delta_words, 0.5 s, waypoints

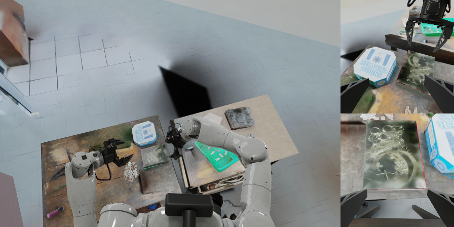R 19 1173 420, -49 87 -12, -23 0 97, 89. L -204 1067 377, 63 60 50, 61 1 -79, 90. Camera 1241, 2 88 48, 100 -2 0

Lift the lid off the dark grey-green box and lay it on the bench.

R right 0 tipaway 0 L right 57 down 67 away 6 tipnear 6 cw 19 tipleft 14
